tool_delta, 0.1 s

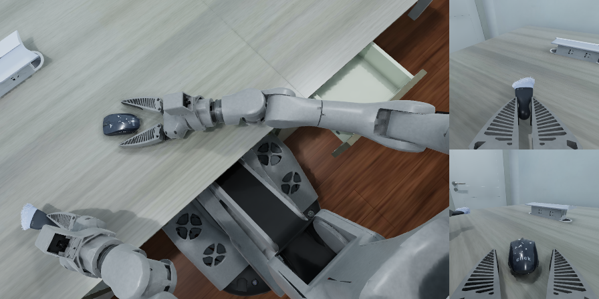R -258 802 296, -97 25 -4, -3 1 100, 107. L -386 743 34, -77 57 27, 33 0 95, 24. Camera 816, 0 96 27, 100 0 0

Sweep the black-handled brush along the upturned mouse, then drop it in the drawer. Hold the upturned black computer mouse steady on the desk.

R501498502500500499502 L500500500500500500476
